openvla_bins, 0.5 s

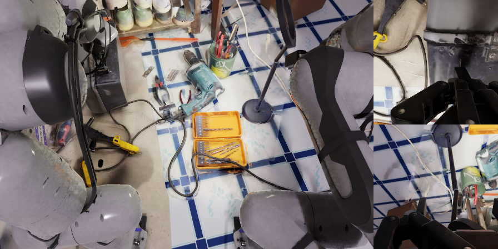R 303 -146 655, 1 -3 100, -100 0 1, 89. L -290 -192 930, 0 50 86, -23 -84 49, 2. Camera 919, -1 -49 -87

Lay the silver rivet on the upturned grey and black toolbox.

128 128 128 128 128 128 254 129 127 127 128 128 127 39
